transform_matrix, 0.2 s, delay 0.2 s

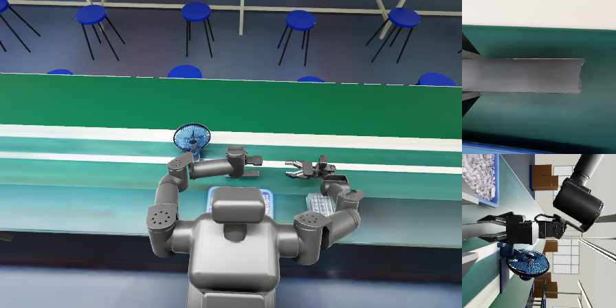R 418 -260 145, 5 100 0, 100 -5 0, 52. L 426 -5 41, 0 -2 -100, -100 -6 0, 33. Camera -159 9 1306, 49 2 -87, 4 -100 1
right matrix: 0.003 0.999 0.046 0.418 0.000 -0.046 0.999 -0.260 1.000 -0.003 0.000 0.145; gripper: 0.052
left matrix: 0.057 -0.998 0.003 0.426 -0.998 -0.058 -0.019 -0.005 0.019 -0.002 -1.000 0.041; gripper: 0.033

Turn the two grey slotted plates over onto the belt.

left matrix: 0.057 -0.998 0.003 0.426 -0.998 -0.057 -0.012 -0.005 0.012 -0.003 -1.000 0.030; gripper: 0.000
